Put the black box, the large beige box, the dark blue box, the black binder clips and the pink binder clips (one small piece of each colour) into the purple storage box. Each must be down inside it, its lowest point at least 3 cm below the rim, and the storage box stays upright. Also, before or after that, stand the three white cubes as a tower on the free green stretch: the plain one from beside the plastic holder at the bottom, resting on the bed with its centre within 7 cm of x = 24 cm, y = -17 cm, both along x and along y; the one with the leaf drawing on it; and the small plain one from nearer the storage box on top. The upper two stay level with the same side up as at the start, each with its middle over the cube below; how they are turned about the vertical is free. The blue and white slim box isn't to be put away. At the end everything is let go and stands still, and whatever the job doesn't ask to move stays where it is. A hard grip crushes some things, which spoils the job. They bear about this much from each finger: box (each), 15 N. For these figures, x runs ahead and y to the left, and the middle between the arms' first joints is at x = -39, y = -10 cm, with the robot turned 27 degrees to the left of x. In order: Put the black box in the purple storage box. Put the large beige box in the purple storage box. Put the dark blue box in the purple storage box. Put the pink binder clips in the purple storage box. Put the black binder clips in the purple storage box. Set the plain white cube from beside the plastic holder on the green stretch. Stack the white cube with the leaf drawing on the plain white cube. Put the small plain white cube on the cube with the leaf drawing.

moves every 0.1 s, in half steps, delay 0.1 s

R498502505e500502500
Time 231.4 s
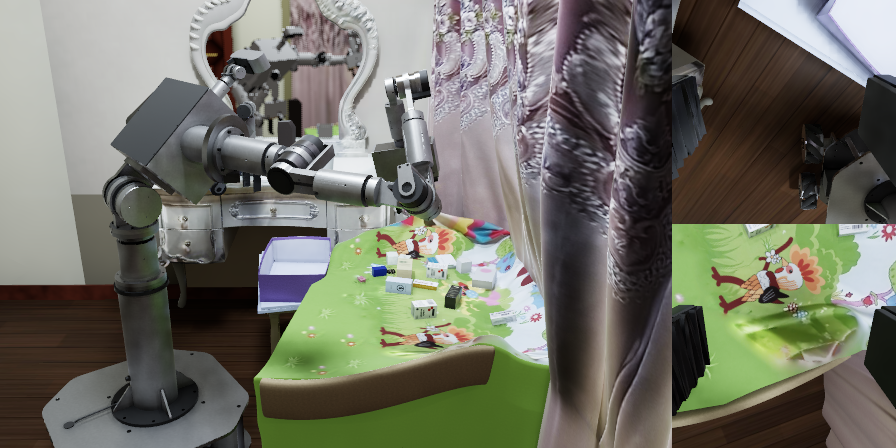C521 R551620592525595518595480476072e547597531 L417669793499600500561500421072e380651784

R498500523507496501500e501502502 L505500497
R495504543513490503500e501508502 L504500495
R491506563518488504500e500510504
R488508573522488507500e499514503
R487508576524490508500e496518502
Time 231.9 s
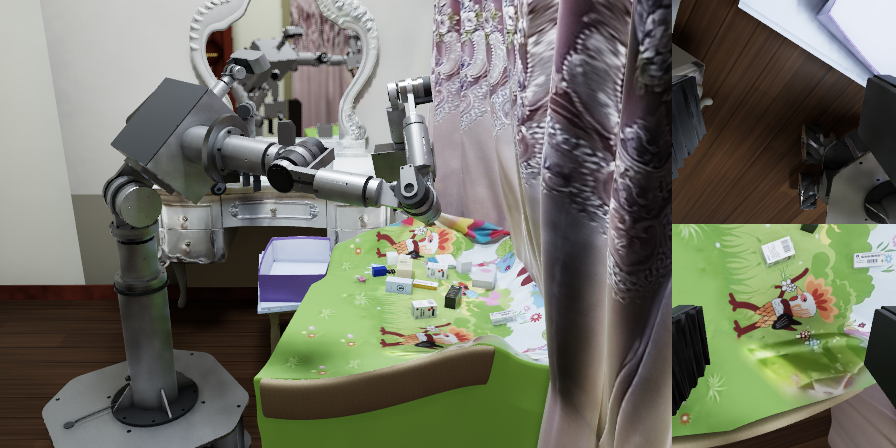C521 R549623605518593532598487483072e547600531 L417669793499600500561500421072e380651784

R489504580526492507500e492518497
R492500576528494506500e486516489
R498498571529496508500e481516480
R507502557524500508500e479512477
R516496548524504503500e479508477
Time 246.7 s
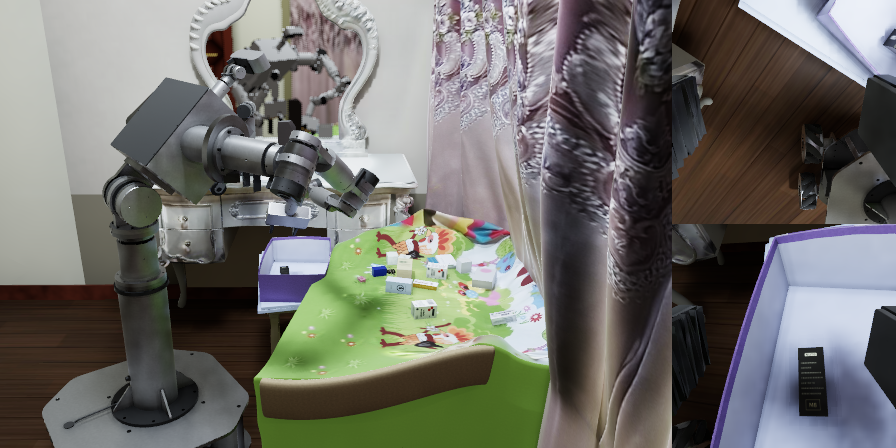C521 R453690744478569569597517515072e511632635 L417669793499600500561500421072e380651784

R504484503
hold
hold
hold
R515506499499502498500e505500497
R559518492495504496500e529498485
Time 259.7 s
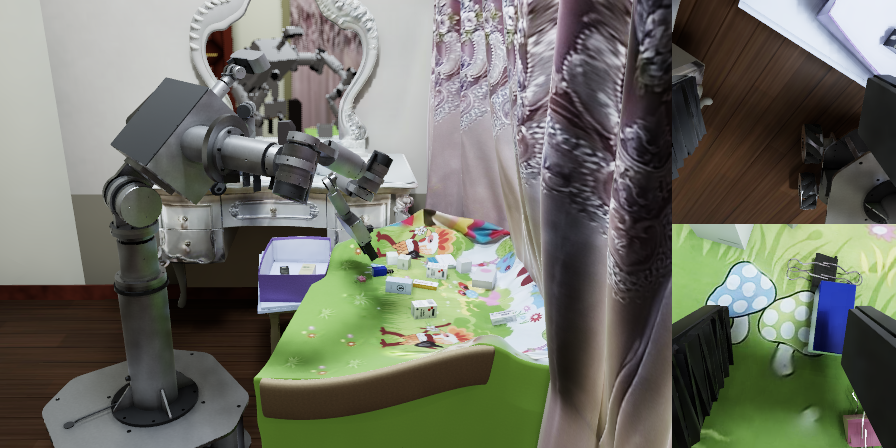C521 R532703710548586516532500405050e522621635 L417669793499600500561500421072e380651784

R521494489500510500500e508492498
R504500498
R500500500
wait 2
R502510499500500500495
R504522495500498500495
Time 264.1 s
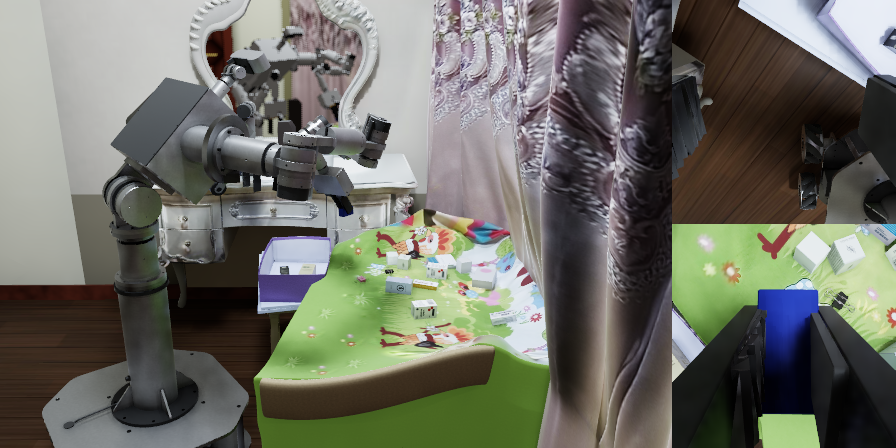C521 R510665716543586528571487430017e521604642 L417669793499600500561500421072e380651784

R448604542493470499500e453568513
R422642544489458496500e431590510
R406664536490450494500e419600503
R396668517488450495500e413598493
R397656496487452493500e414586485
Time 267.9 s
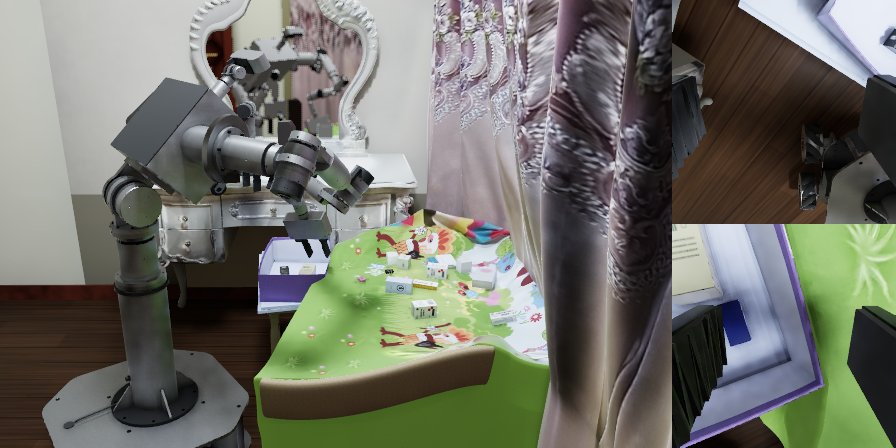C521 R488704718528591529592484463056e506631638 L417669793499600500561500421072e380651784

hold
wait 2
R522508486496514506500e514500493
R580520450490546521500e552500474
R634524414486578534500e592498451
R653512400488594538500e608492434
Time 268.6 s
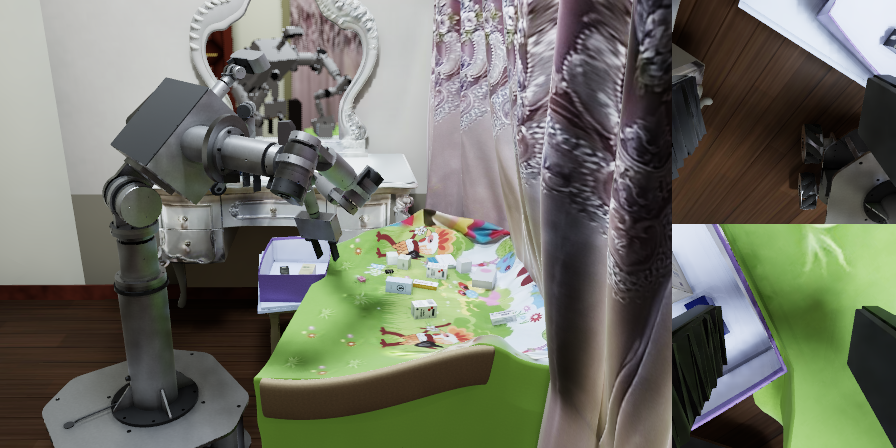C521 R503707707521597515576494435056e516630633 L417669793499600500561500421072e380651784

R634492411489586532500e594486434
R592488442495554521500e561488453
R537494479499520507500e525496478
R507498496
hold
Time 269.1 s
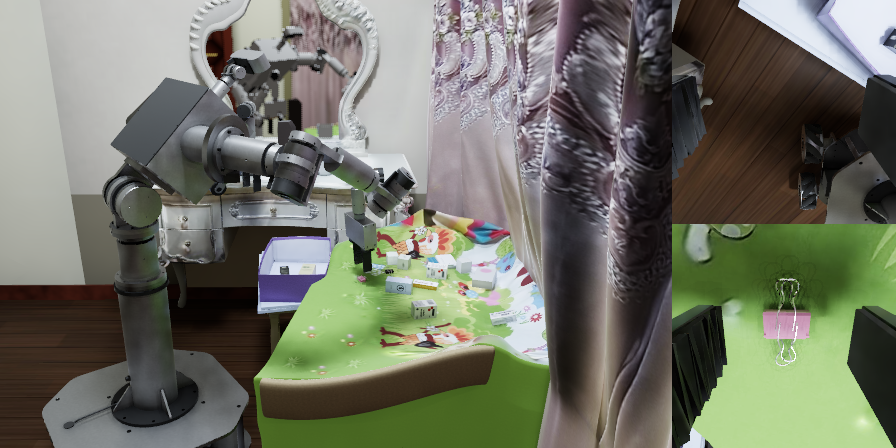C521 R523706694509600503542500409056e531628623 L417669793499600500561500421072e380651784

hold
hold
R499512498500500500495
R499524498500500500495
R498528496500500500495
R498528496500500500495
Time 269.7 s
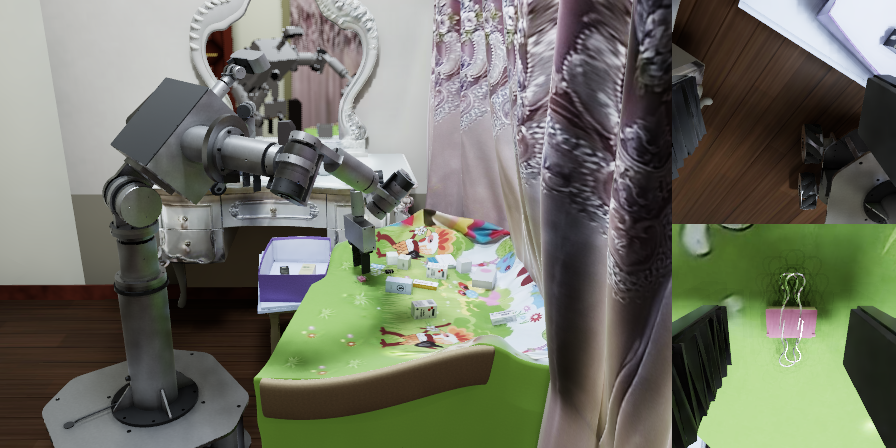C521 R522708694508600504541500409051e531629622 L417669793499600500561500421072e380651784

R496528497500500500495
R496526497
R499522498500500500495
R500520500
R500516500498498501495
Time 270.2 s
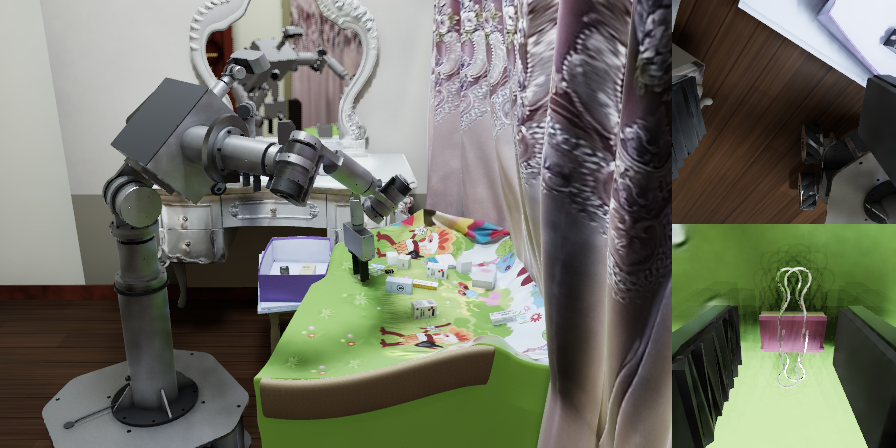C521 R522715694508600504541501409042e529632622 L417669793499600500561500421072e380651784

R499510498
R500502500500500500495
R500500500500500500495
R500500500500500500495
R500500500500500500495
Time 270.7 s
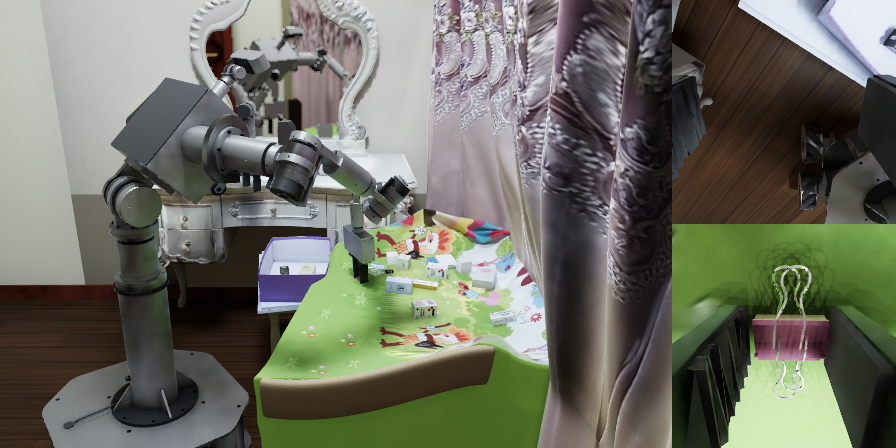C521 R522717694508600504542500409032e528632622 L417669793499600500561500421072e380651784

R500500500500500500495
R500500500500500500495
R500500500500500500495
R500452500500500500509
R500404500
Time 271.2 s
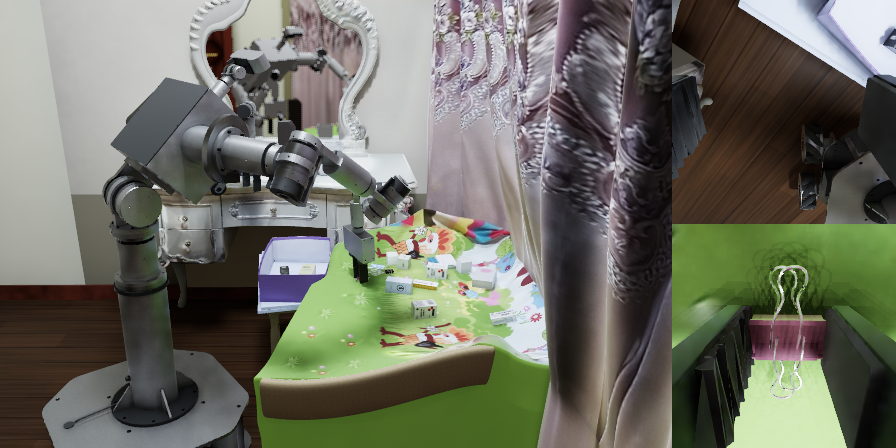C521 R521714692508600502542499409031e529631623 L417669793499600500561500421072e380651784

R483392515505484497500
R467396523508470494500
R450404530509466495500
R439414535509464495500
R435416535508464494500
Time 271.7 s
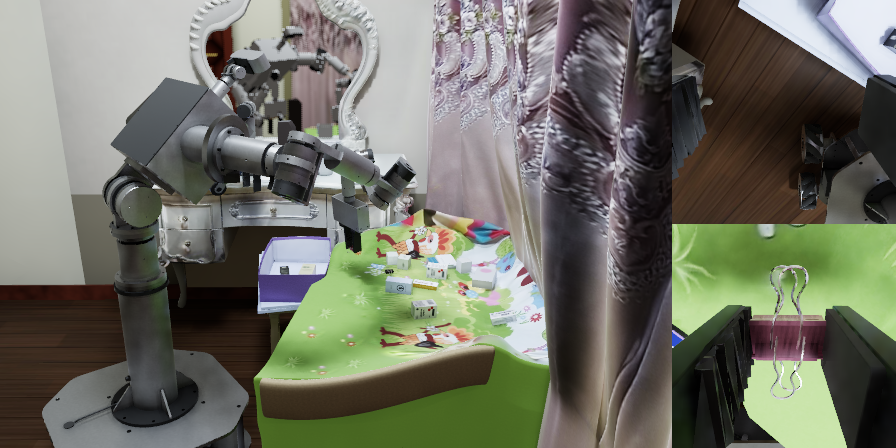C521 R514689698510599510560502420031e532623626 L417669793499600500561500421072e380651784

R433416536509466495500
R463450521505482497500
R492488506
hold
hold
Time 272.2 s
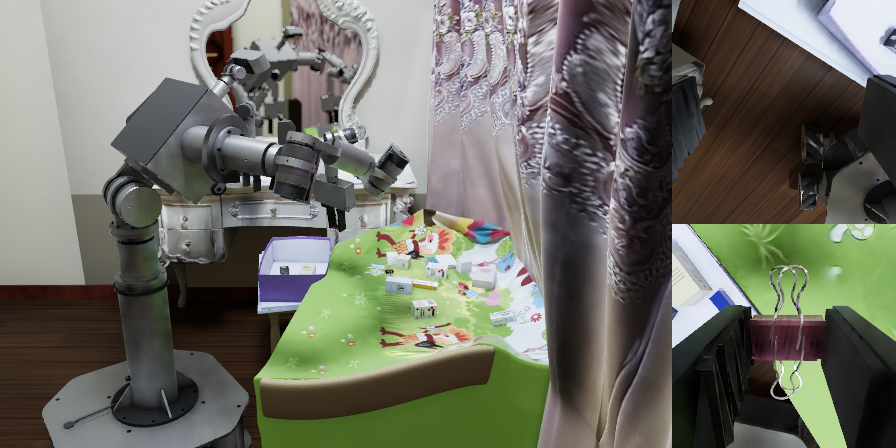C521 R502676704509598516574504433031e528618632 L417669793499600500561500421072e380651784

hold
R494508505500496500500e496504502
R478534523503488501500e483514506
R457566540504480503500e466526513
R440592549503474501500e449536519
R423612552506466499500e434542520
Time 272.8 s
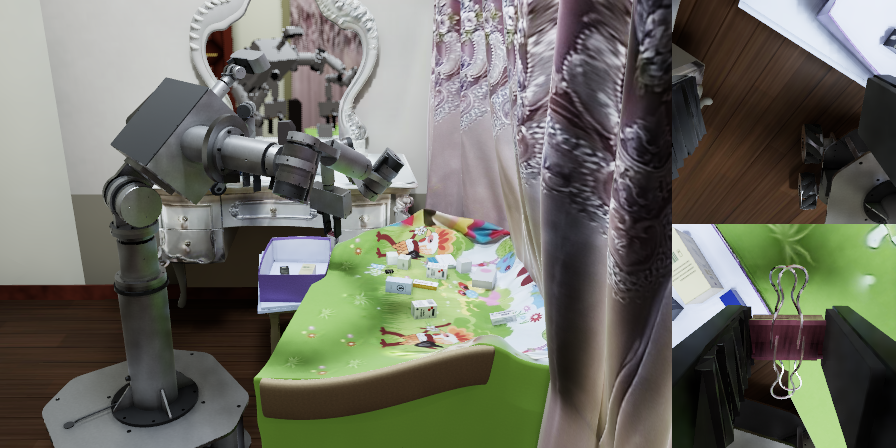C521 R495688712507598520583506444031e521622634 L417669793499600500561500421072e380651784

R414622548507460496500e428546517
R411626536508458494500e421544516
R408620527507458492500e421542509
R413604515507460492500e423536508
R423586508507464492500e437528500
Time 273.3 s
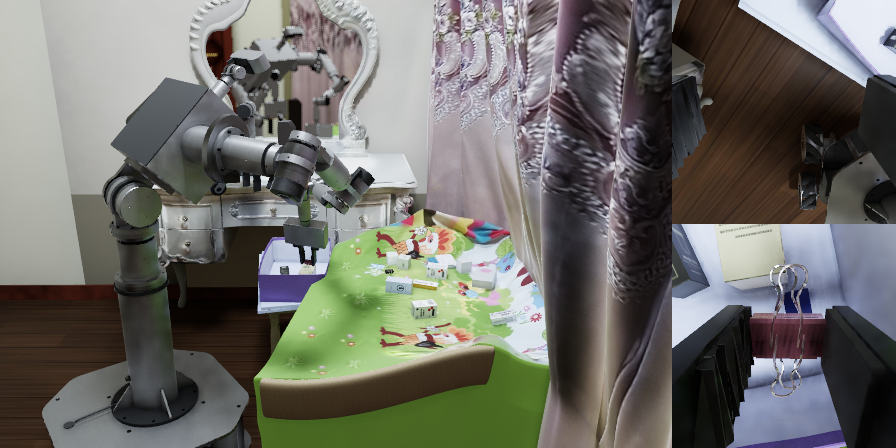C521 R474717723503595530597504478031e504632638 L417669793499600500561500421072e380651784

R440564501505472493500e451520500
R463536498504484495500e472512498
R486514498502494499500e490504498
R497502499
hold
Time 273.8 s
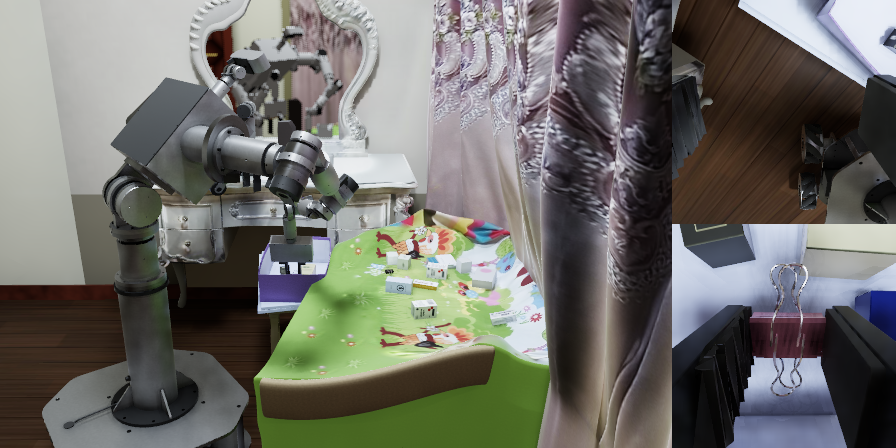C521 R464729724501594534600500495031e494636638 L417669793499600500561500421072e380651784

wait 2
R500514500
R500524500
R499526498
R499528498
R499528498
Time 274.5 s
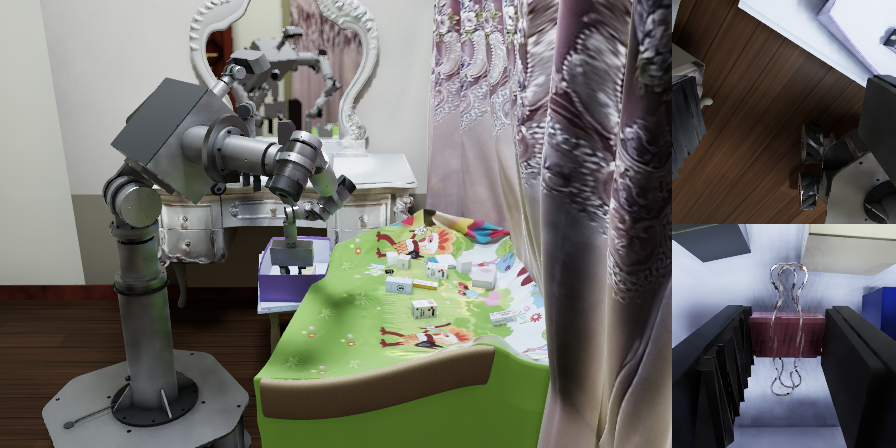C521 R464734724501594535600500496031e492637638 L417669793499600500561500421072e380651784

R499524498
R499518498
R497514499
R500508500500500500514
R500502500500500500514
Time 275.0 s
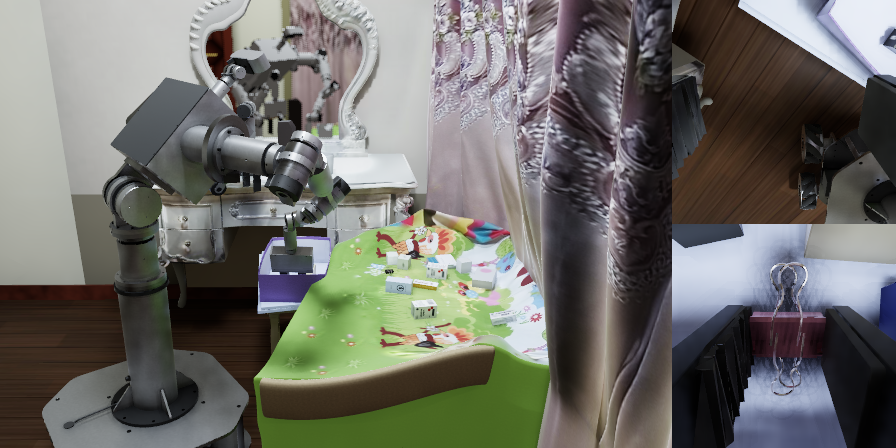C521 R464739724501594535600500495037e489637639 L417669793499600500561500421072e380651784

hold
hold
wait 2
R500450500
R500402500
R523392502502482499507
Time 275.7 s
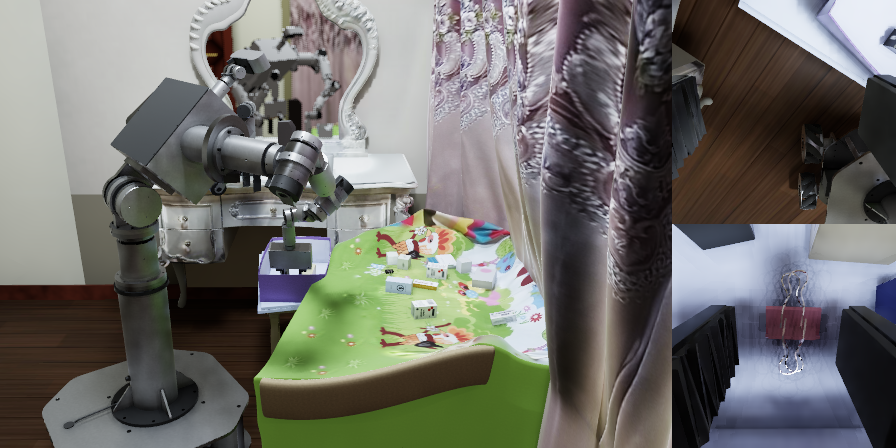C521 R463732723501594534600501496045e493636638 L417669793499600500561500421072e380651784

R541396497502466499507
R561406496502464499500
R573416494502466499500
R544450498500482500500
R519490502
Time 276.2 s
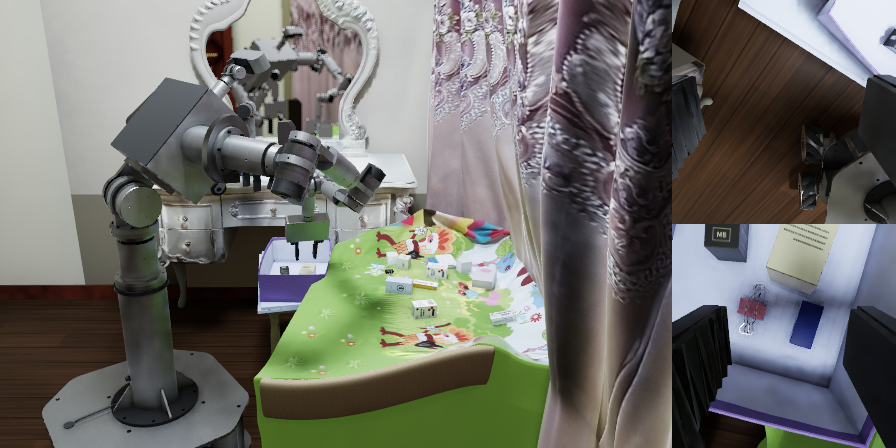C521 R476708722492594533597500523052e515629635 L417669793499600500561500421072e380651784

Re498508496
Re499510494
hold
hold
hold
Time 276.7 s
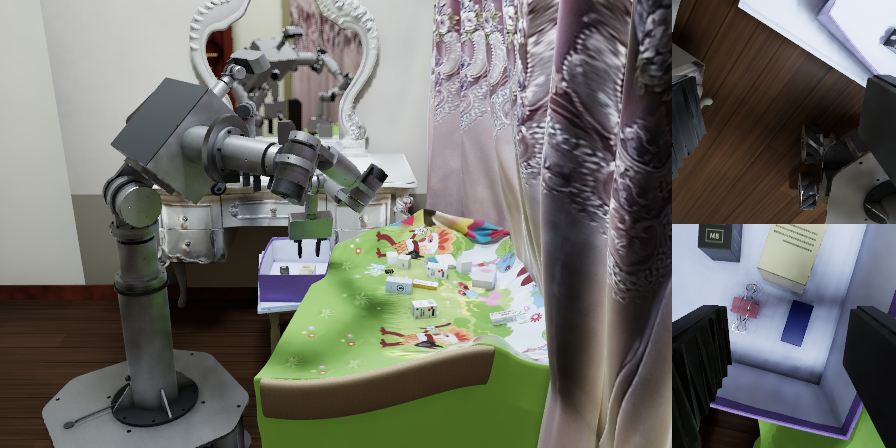C521 R477707722492594533597500523052e516629634 L417669793499600500561500421072e380651784

R511502499e506502495
R537504497499498498500e516500492
R572508495495496498500e529494485
R603510490493496499500e537490481
R630508486495498498500e549486473
R642502484496498500500e552484469
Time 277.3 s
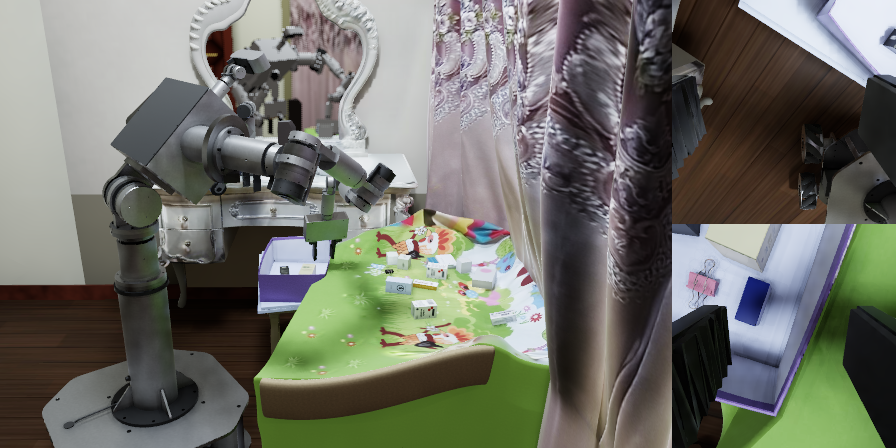C521 R496709720492595529596500528052e523627630 L417669793499600500561500421072e380651784

R652496481498496501500e553482467
R650490477e553480464
R644484474503498501500e549478464
R632482473505498502500e544480464
R613480476507500501500e536484468
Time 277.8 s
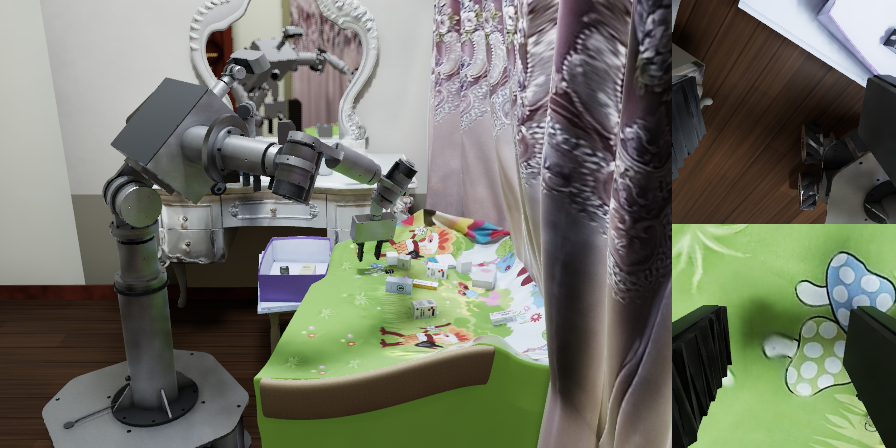C521 R535706714489595530595501532052e535622623 L417669793499600500561500421072e380651784

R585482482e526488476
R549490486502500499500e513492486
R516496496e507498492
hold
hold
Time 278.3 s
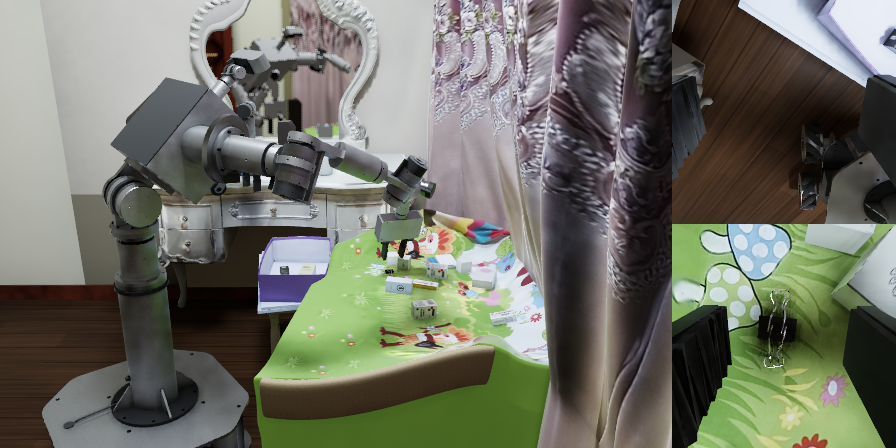C521 R548703711489594532595500531052e540620618 L417669793499600500561500421072e380651784

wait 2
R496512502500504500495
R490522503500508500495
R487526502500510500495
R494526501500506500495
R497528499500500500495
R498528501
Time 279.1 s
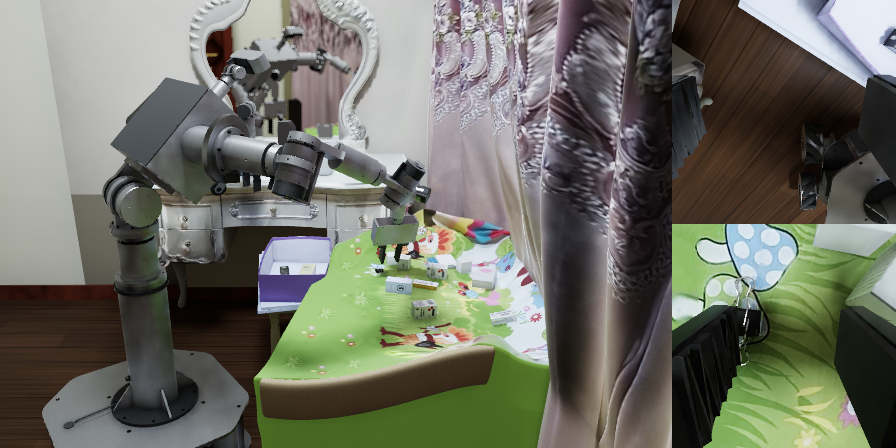C521 R546709712491594533596500526042e538622619 L417669793499600500561500421072e380651784

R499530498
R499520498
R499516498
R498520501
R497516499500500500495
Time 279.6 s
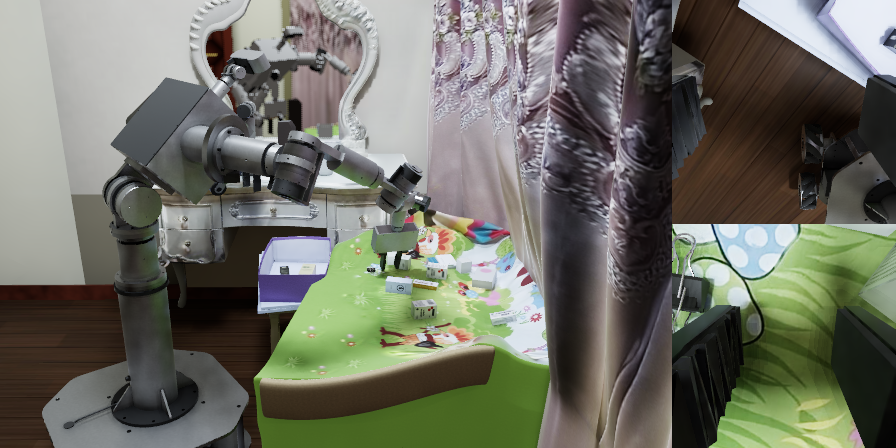C521 R546714712491594533596500526041e536624620 L417669793499600500561500421072e380651784

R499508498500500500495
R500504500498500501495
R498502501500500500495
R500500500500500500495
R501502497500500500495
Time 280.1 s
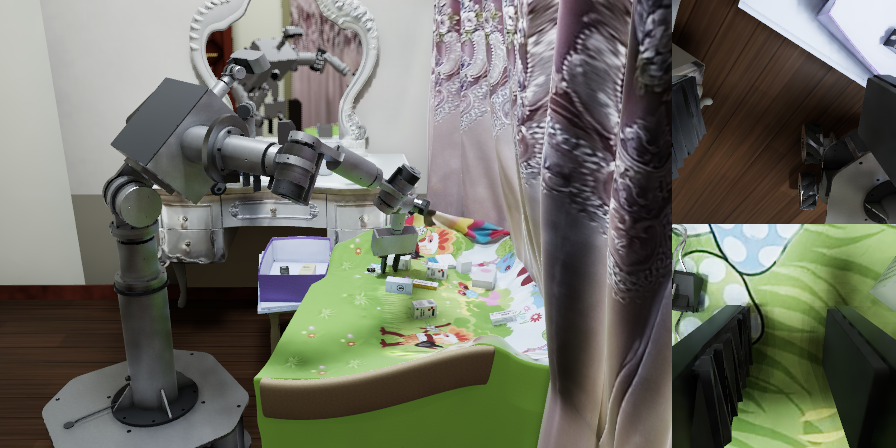C521 R545716713491594533596500527030e535625621 L417669793499600500561500421072e380651784

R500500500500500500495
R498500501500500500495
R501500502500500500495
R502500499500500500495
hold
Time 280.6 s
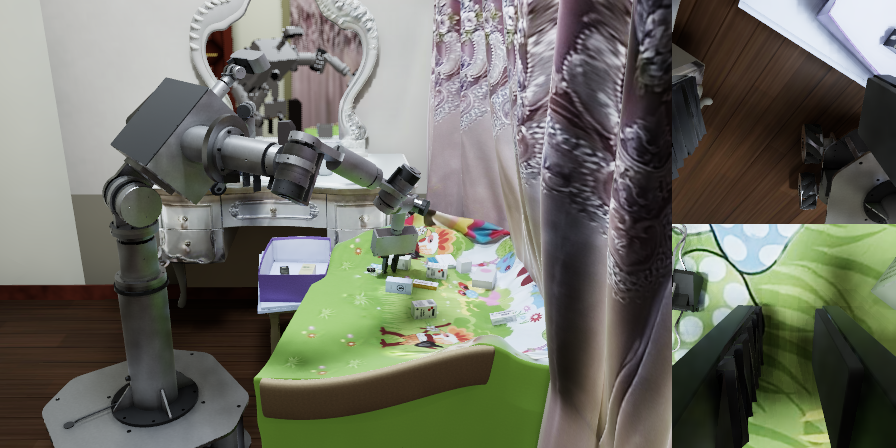C521 R546717712491594533596500527021e535625621 L417669793499600500561500421072e380651784

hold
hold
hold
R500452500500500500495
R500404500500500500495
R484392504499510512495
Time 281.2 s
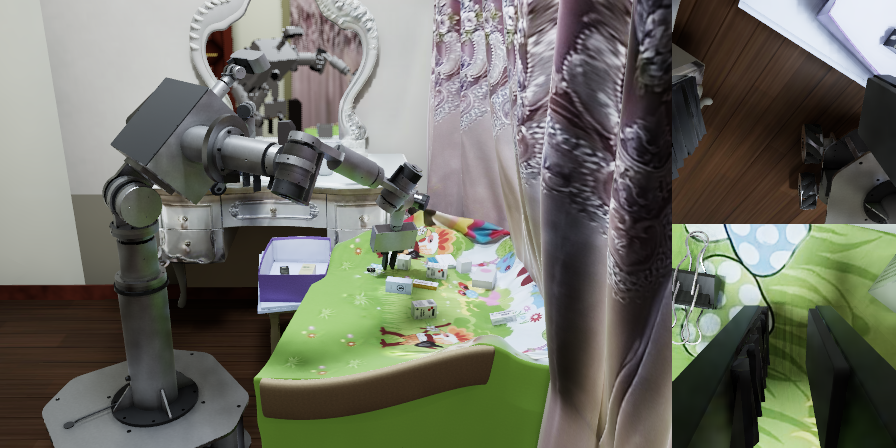C521 R545710712491594533596500527017e537623620 L417669793499600500561500421072e380651784

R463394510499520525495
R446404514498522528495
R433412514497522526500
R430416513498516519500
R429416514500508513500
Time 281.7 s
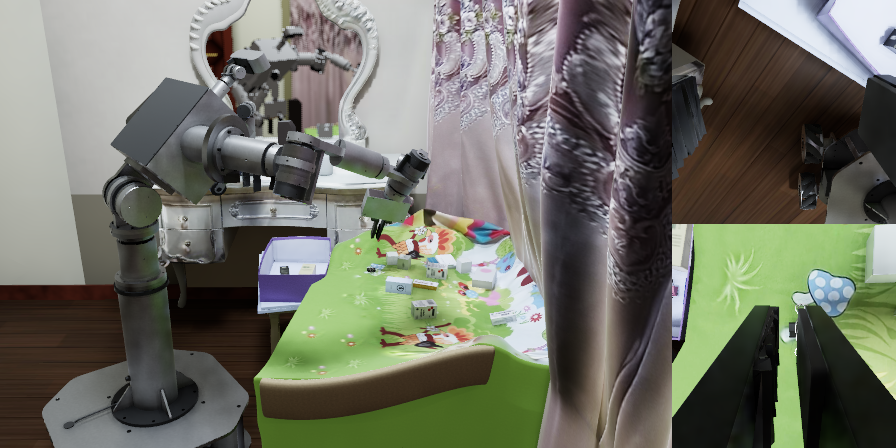C521 R529682714476591533597523507008e542614619 L417669793499600500561500421072e380651784

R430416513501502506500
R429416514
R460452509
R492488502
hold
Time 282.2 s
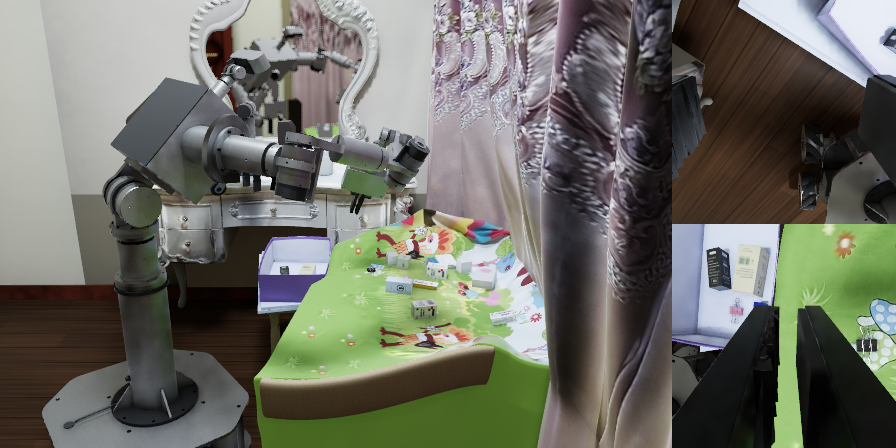C521 R516665717473590535596527507008e542609622 L417669793499600500561500421072e380651784

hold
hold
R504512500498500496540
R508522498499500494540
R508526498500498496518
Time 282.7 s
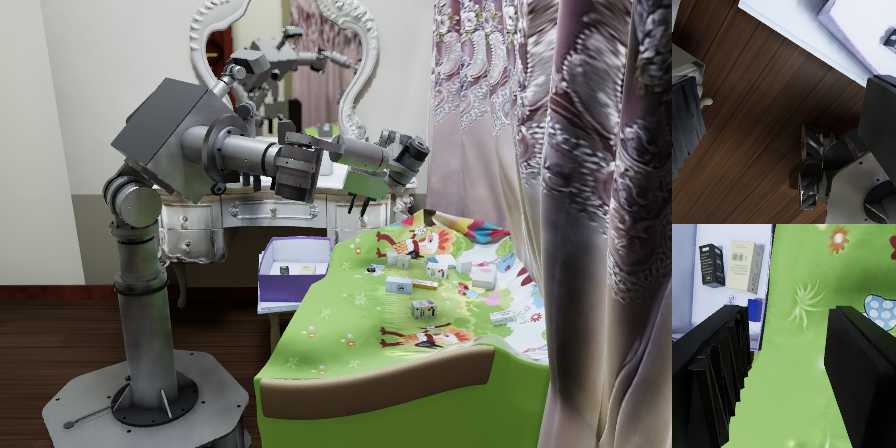C521 R517667717474591534597525506041e542609621 L417669793499600500561500421072e380651784

R510526497498498496500
R510526497497498495500
R510526497499498494500
R508524498500498496500
R510524497498498496500
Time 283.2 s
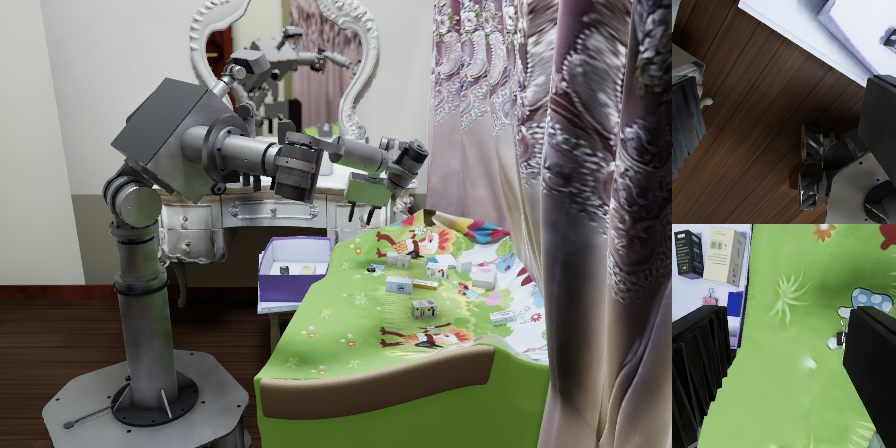C521 R520675716478592533598520508052e541612621 L417669793499600500561500421072e380651784

R510526497497498495500
R508526498499498494500
R508526498500498496500
R510526497498498496500
R510526497497498495500
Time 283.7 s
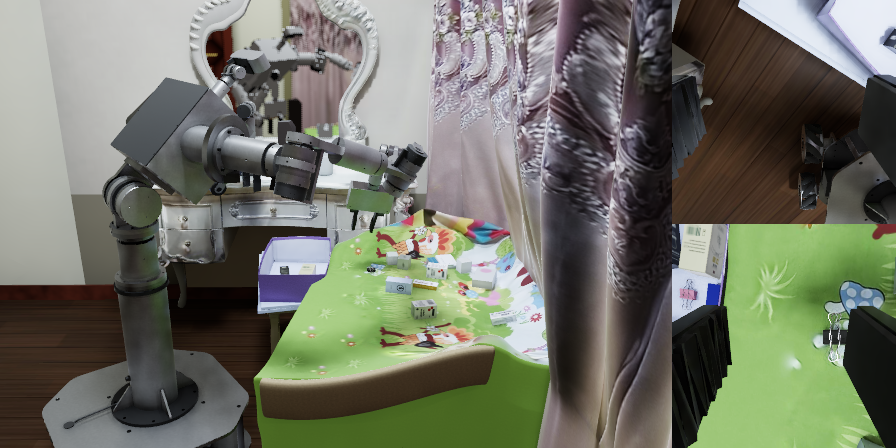C521 R523682715482593531598516509052e540614621 L417669793499600500561500421072e380651784

R508524498
R510524497500498496500
R510526497499498494500
R507526496497498495500
R508526498497498495500
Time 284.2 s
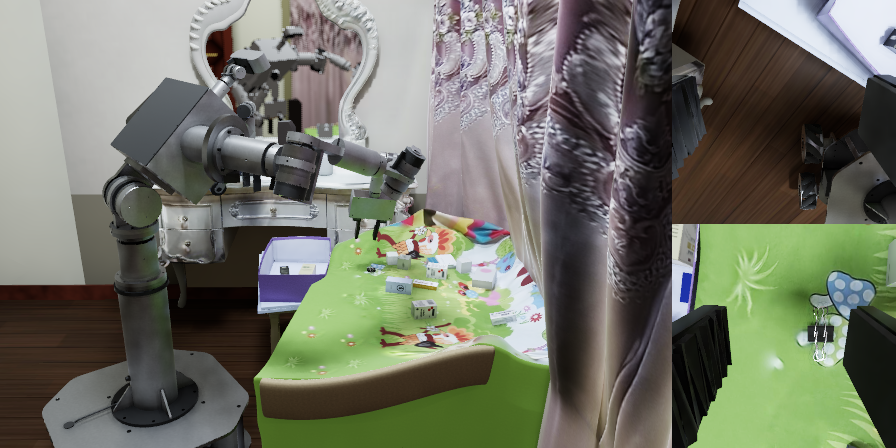C521 R525688715486595530599511510052e539615622 L417669793499600500561500421072e380651784

R510526497498498496500
R507524496498498496500
R508522498500498496500
R506514499
R505514497498498496500
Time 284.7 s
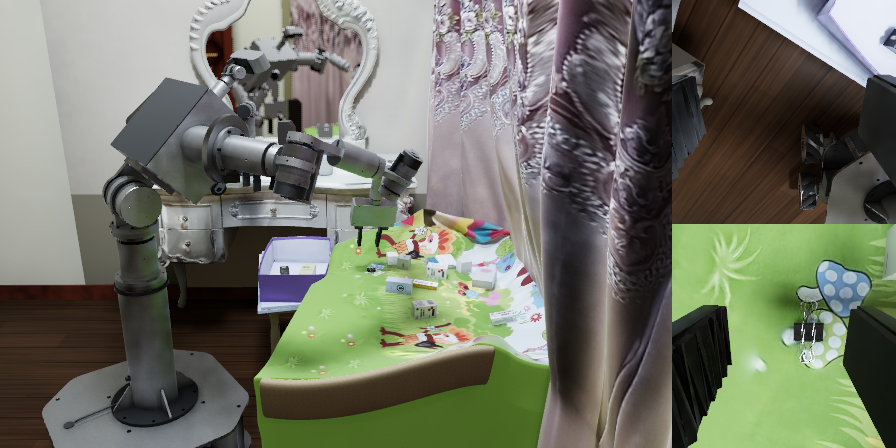C521 R527694715489595528599508512052e538617622 L417669793499600500561500421072e380651784

R506516499
R504516500499498498500
R504514498498500496500
R504512498
R504510500501498497500
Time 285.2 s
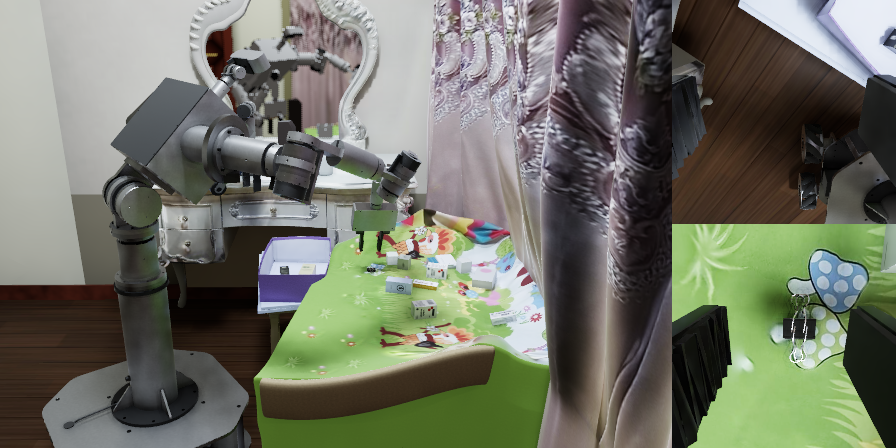C521 R529699714492596527599505513052e537618623 L417669793499600500561500421072e380651784

R504510498
R504510498
R502508499
R502506499499500498500
R504506500
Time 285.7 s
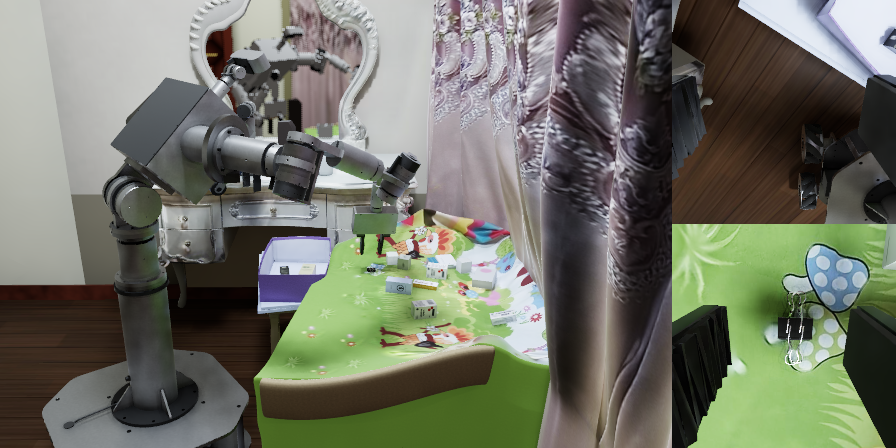C521 R530701714493596527599503514052e537619623 L417669793499600500561500421072e380651784

R503506501
R502506499499500498500
R502506499
R500504500
R500504500
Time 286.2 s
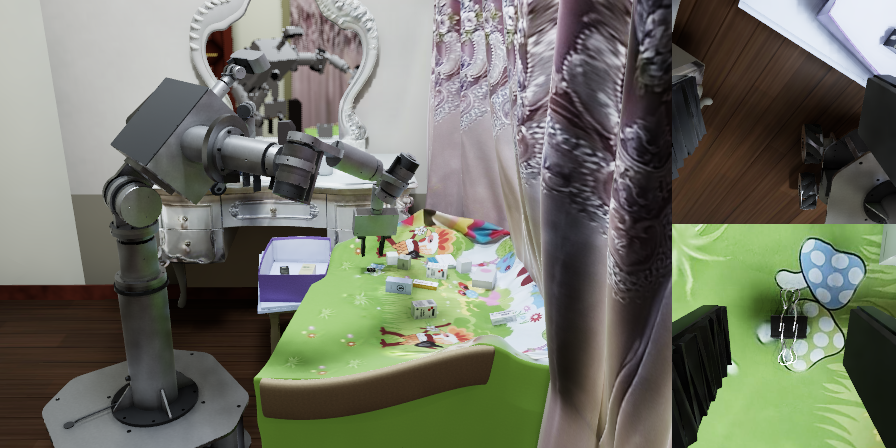C521 R531702714494596526599502514052e536619623 L417669793499600500561500421072e380651784

R502504499499498498500
R502504499
R501504502
R502504499
R502504499
